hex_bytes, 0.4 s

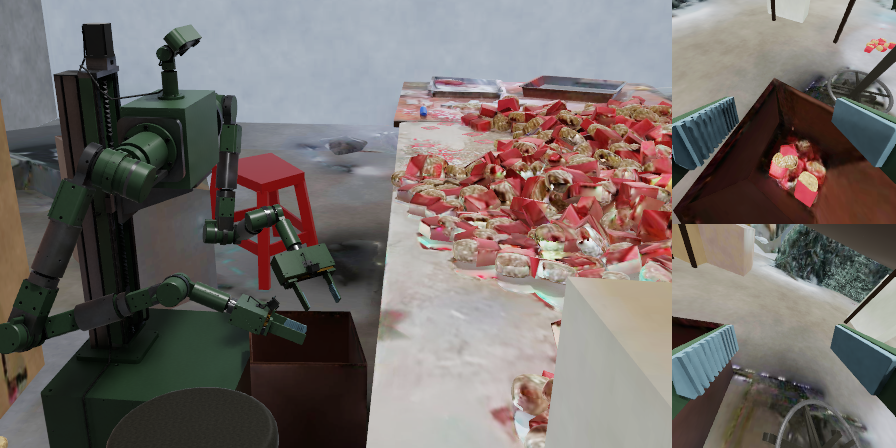R -81 743 1335, 92 37 -9, 3 -30 -95, 86. L -37 791 1590, 44 61 -66, -83 0 -55, 86. Camera 537, 0 34 94, 100 0 0

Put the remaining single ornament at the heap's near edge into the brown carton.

80080080080080080001D83E7D178D80080080001E
